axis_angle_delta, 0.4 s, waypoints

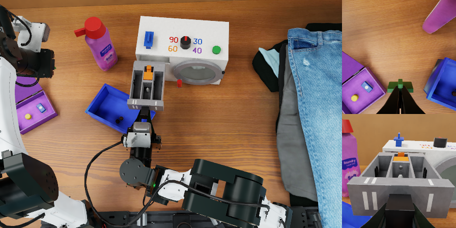R 286 94 148, 100 -9 0, -9 -100 2, 20. L 400 346 221, 41 -5 -91, -10 -99 1, 3. Camera 28 28 894, 33 -1 -95, -2 -100 0

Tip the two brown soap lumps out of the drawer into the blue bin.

right position: 0.8 -0.5 -0.4; rotation: 0.28 0.32 -0.90 1.2; gripper: 0.0
left position: 0.0 0.0 0.0; rotation: -0.45 -0.49 -0.75 0.1; gripper: 0.0
